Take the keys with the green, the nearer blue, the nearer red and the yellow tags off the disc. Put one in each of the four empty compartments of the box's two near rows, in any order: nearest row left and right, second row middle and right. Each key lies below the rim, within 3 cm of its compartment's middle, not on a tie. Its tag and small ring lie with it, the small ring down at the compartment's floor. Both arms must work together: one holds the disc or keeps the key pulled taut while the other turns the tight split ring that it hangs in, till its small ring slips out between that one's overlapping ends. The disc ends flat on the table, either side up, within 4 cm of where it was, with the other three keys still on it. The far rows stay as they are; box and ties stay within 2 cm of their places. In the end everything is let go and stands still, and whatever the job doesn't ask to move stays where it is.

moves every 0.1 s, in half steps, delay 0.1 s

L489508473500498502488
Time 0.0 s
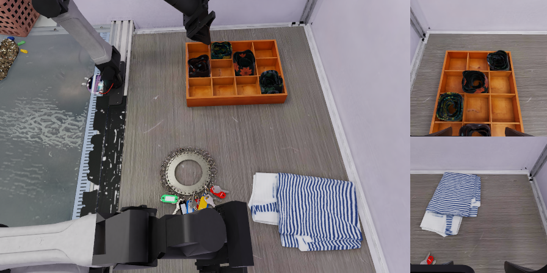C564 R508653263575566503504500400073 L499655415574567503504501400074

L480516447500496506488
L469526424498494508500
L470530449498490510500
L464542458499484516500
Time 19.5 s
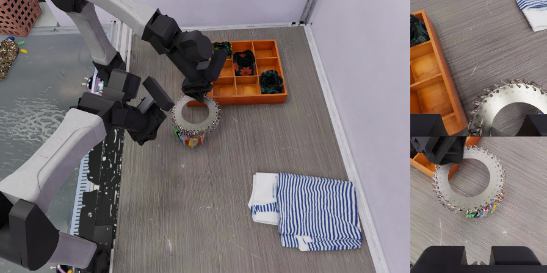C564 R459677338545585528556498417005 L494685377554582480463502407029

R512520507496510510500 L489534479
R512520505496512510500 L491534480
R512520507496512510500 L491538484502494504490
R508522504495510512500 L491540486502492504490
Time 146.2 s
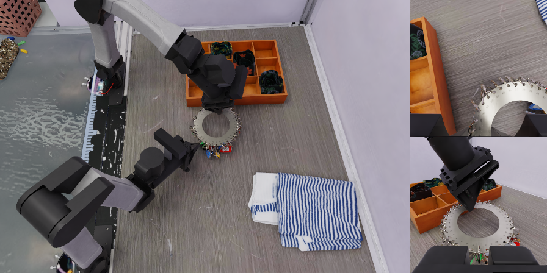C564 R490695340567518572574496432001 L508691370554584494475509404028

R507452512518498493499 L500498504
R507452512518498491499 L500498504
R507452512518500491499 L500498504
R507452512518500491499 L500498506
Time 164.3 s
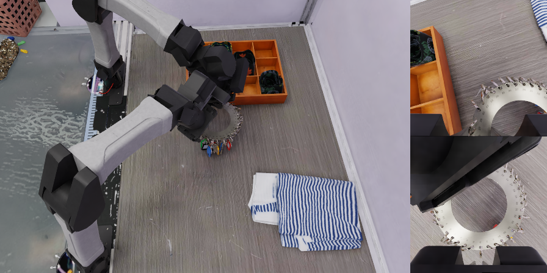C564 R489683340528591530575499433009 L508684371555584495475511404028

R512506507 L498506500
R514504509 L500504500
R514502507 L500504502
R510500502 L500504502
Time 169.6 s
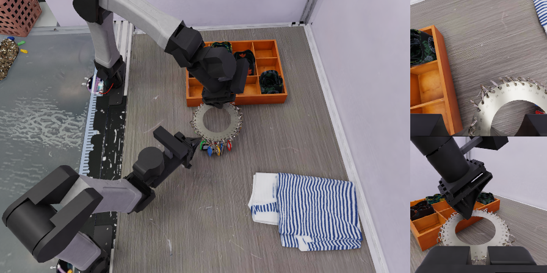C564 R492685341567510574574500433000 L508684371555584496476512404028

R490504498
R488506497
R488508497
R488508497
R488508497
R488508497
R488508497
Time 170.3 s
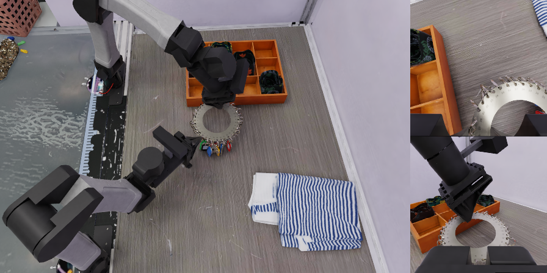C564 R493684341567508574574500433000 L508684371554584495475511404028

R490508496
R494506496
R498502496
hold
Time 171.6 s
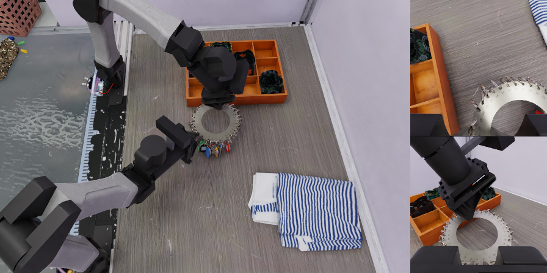C564 R492682342566523572574499433011 L508685370553585493474508404028

R483534479450500546500 L504504502492500504490
R481526479452500546500 L504506502490500504490
R481518479454500546500 L504506500490500504490
R479518481454500548500 L502508500490500504490
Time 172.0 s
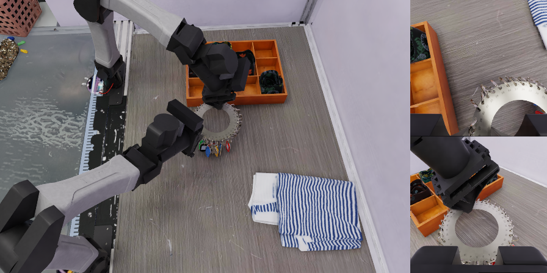C564 R493681343560547565574498433011 L508685371551585489474504404028

R477528477452502550500 L502508498492500504490
R473530473450502550500 L502508498
R473528471450502550500 L502506498
R473522471452502550500 L502506498
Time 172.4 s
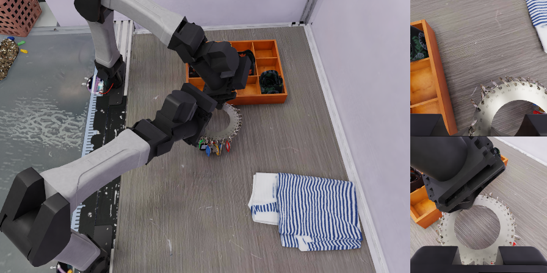C564 R494680344550568553575497433011 L508685371550585487473501404028

R473516471454502548500 L502506500
R473514469454502548500 L504506500
R474512467464504538500 L504506500
R474512465477504529500 L504506500
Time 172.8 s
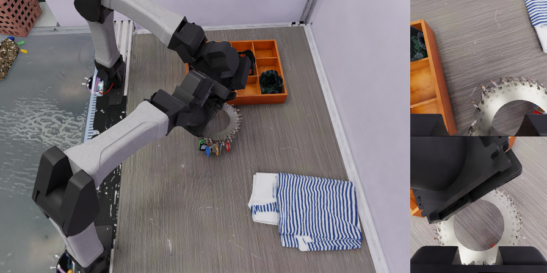C564 R494681345537585538576497435011 L508685371550585486473500404028

R472510463485504519500 L504506500
R481502473491504514500 L504506500
R491498484498504510500 L504506500
R495496488500504508500 L502506500
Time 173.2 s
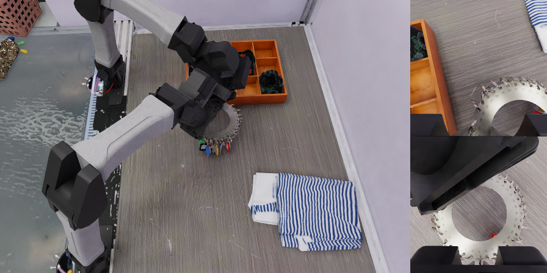C564 R491683342531590531576497435011 L508685371550586486473500404028

R496494492500504506500 L502506500
R496494492500506506500 L502506498
R496494492500504506500 L502506498
R498494492500504506500 L502506498
R498494494500504504500 L502504498
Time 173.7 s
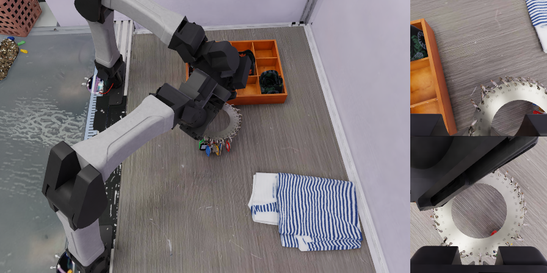C564 R491683341530590531576497435011 L508685371550586486474500404028

R498492494502504504500 L502504498
R498492494502504504500 L502504498
R498494494502504504500
R498494494502504504500
R500492494502504504500
R498492494502504504500
R498492494502504504500
R498492494502504504500
R498492494502504504500
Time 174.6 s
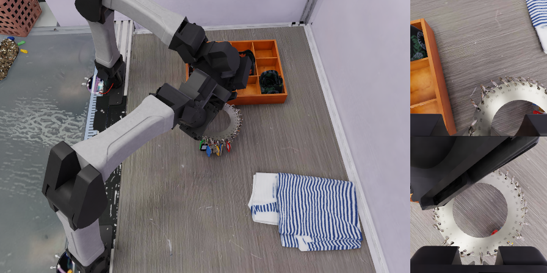C564 R491683341530590530576497435011 L508686371550586486474499403028

R498494494502504504500
R498492494502504504500
R498492496
R498492498
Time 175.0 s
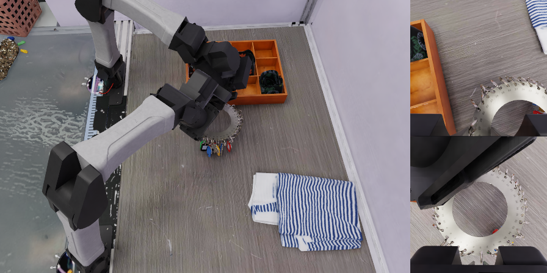C564 R491683341529591530575498434011 L509686371550585486474499403028

R498492498
R500492498
R502496500
R506502500
R510506502
R512510503
R510510504
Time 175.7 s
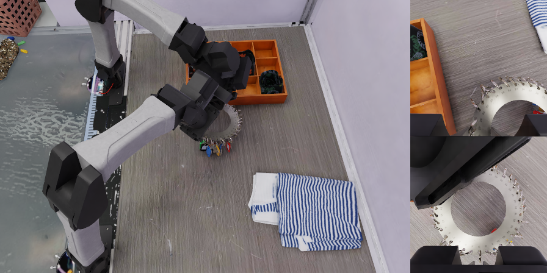C564 R491683341529591530575498434011 L508686371550586486474499403028

R508508506
R506506506
R506504506
R506504506
R506504506
R506504506
R506504506
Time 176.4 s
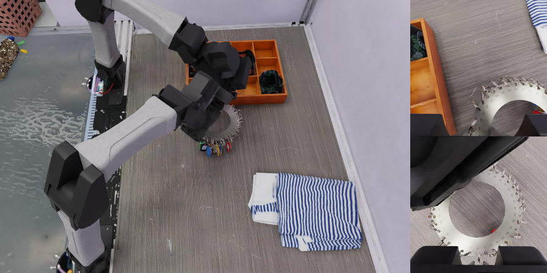C564 R491684341529591530575499433011 L508686371550586486474499403028

R506502504
R504500502
R504496502
R504496502
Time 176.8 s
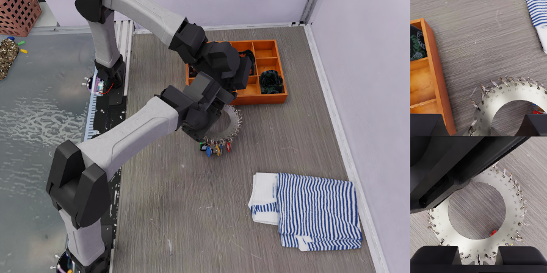C564 R492685341528591530575499433011 L508686371550586486474499403028

R502496502
R502496502
R502496502
R502496502
R502496502
R502496502
R502496502
R502496502
R502496502
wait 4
R502498500500500500488
R502498500500500500488
hold
hold
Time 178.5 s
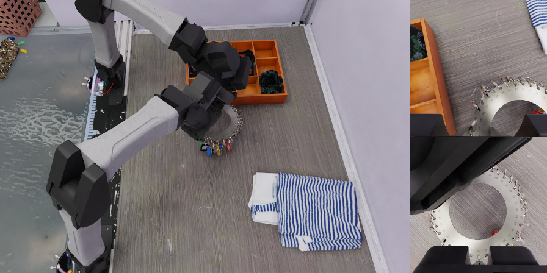C564 R492685341528591531575500434001 L508686371550585486474499403028

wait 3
R500498500511500488499
R500494498521500479499
R498494498531500471499
R498486498538500466499 L500496500
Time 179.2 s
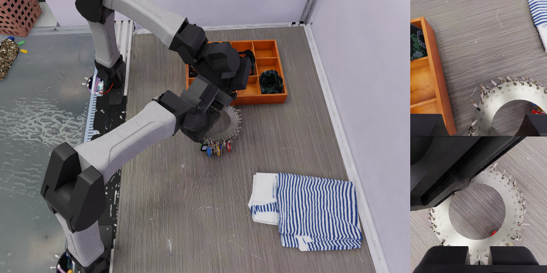C564 R492686341532588535575500433001 L508686371549586486474500403028

R500484502538500464499 L502494500
R504484504540500464499 L502494500
R506486506540500464499 L504494502
R506484506540502462499 L504494502
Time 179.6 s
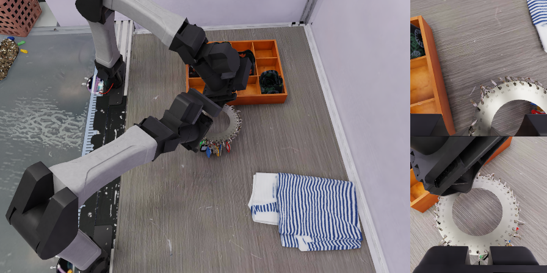C564 R491686340544574550575501433001 L508687371549586486474499403028

R504482506540502462499 L504494502
R504482506540502462499 L504494502
R504480506540502462499 L504494502
R504480504540502460499 L504494502
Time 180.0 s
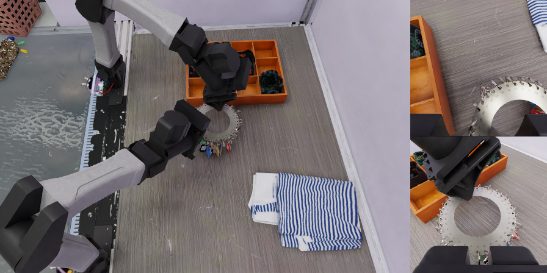C564 R491687340555556562575501434001 L508687371549586486474499403028

R504480504540502460499 L502494502
R504478504542502458499 L502494500
R504476502542502458499 L502494500
R506476504542502458499 L502494500
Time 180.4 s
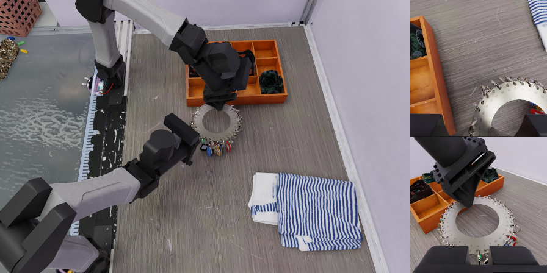C564 R491688340562534571575502434001 L508687371549586487474500403028

R504474504542502458499 L502494498
R502470502544502458499 L500494496
R500466500534504466499 L498494494
R496464496521504477499 L498494492
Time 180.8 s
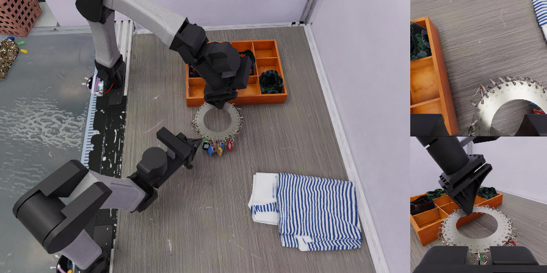C564 R493690342566510575575502434001 L509687372550586488476501403028

R494464494513504485499 L498494492
R496466494511504488499 L496494492
R496470496509502488499 L494496494
R494472496508502490499 L494496494
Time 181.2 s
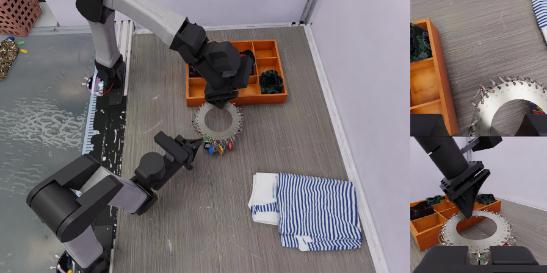C564 R493689341567505574574501433001 L509686372551585488476501403028

R494472496508502490499 L494496494
R494472496508502490499 L492496494
R494472496506502490499 L492496494
R494474496506500490499 L492496494
R494474496506502490499 L492496494
R494474496506500490499 L492496494
R492474498508500490499 L492496494
R492474498506500490499 L492496494
R492474500506500490499 L494498494
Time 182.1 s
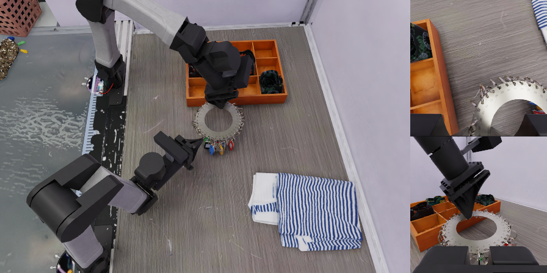C564 R493689341567504574574501433001 L509686372551585488476501403028

R492474498506500490499 L494498494
R494474498506500490499 L494498494
R492474498506500492499 L494498494
R492474498506500492499 L494498494
R492474498506500492499 L494498494
R492474498506500492499 L494498496
R492474498506500492499 L494500496
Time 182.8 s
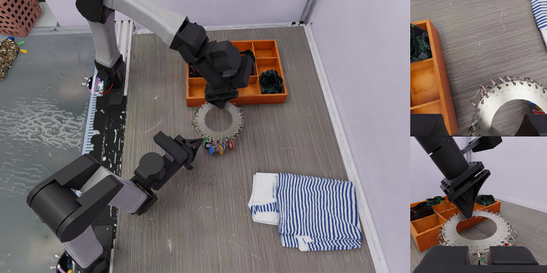C564 R493688341567504574574501433001 L509686372551585487476500403028

R494476498506500492499 L494500496
R498476498506502492499
R500478500506502494499
R502478500506502494499
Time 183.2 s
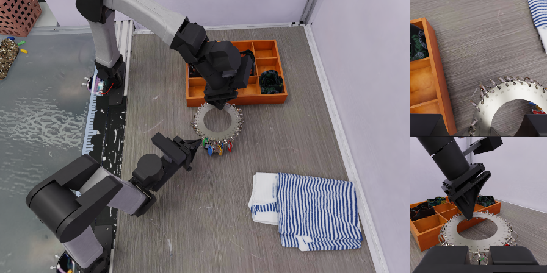C564 R492688341567503574574500433001 L509686371550586486475499403028

R502478500506502494499
R502478502506500494499
R504486504504500496499 L502504504
R506492504 L504508506
R506498508502500498499 L506514508
R506502510500500500499 L508518510
R506502510 L508518510
R510508510 L509522514
R511512513 L511528515
R511512513 L511528515
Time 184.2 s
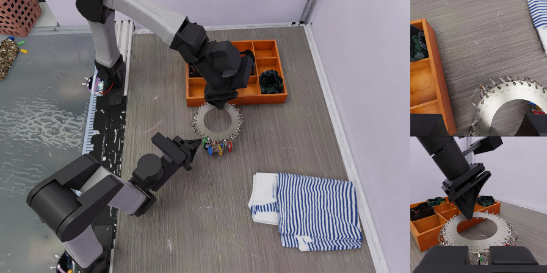C564 R493688341567503574574500433001 L509686372550585486474499403028

R509514512 L511530515
R509516512 L511534515
R509516512 L511534515
R508512510 L509532512
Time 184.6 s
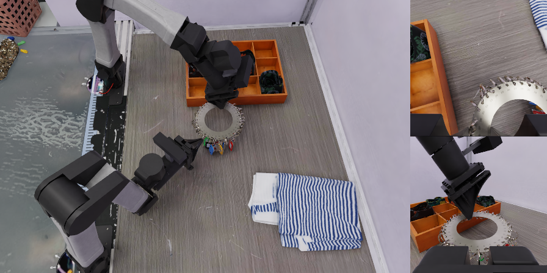C564 R493689342567502574574500433001 L510687373551585486474499403028

R506510508 L508530510
R504510506 L506530508
R504510506 L506530508
R504510506 L506530508
R504510506 L506530508
R504510506 L506530508
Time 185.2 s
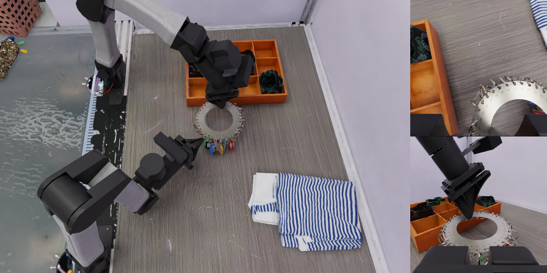C564 R494690342567502574574500433001 L510687373551585486474499403028

R504508506 L506528508
R502504504 L504522508
R502500504 L502514506
R502496504 L500508506
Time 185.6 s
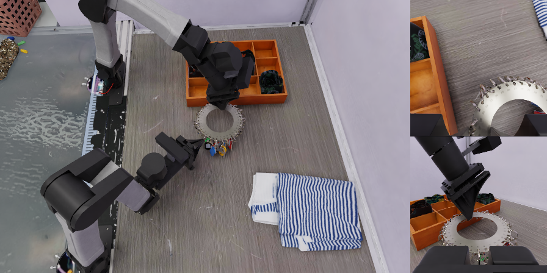C564 R494691343567503574574500432001 L511689373550585485474498403028

R502496504 L500508506
R500496504 L500508506
R500496506 L500508506
R500496504 L500508506
R500496504 L500508506
R502496504 L500508506
R500496504 L500508506
R500496504 L500508506
R500496504 L500508506
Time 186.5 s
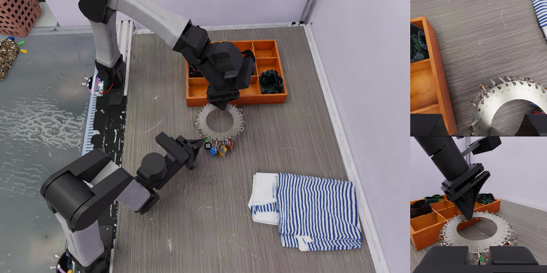C564 R494691343568503574574500432001 L511690373550585485474498403028

R502496504 L498506506
R502494504 L498504508
R500494506 L498502508
R500494506 L498502508
